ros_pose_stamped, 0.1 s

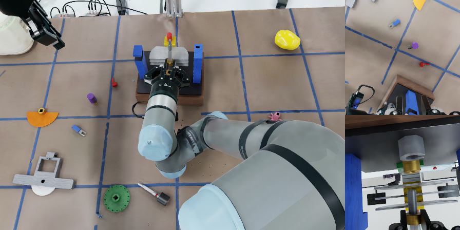R 645 9 165, 95 -9 -31, 11 99 5, 21. L 581 256 363, 7 -14 -99, 90 44 0, 28. Camera 177 -28 802, 42 4 -91, -1 -100 -5
right_pose: {position: {x: 0.6445, y: 0.0089, z: 0.1650}, orientation: {x: 0.058, y: 0.808, z: -0.014, w: 0.587}}
right_gripper: {position: 0.0215}
left_pose: {position: {x: 0.5810, y: 0.2564, z: 0.3630}, orientation: {x: 0.528, y: 0.846, z: -0.041, w: 0.064}}
left_gripper: {position: 0.0275}

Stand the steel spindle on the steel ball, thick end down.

right_pose: {position: {x: 0.6475, y: 0.0115, z: 0.1628}, orientation: {x: 0.046, y: 0.801, z: -0.016, w: 0.597}}
right_gripper: {position: 0.0098}
left_pose: {position: {x: 0.5810, y: 0.2563, z: 0.3631}, orientation: {x: 0.529, y: 0.846, z: -0.040, w: 0.065}}
left_gripper: {position: 0.0272}
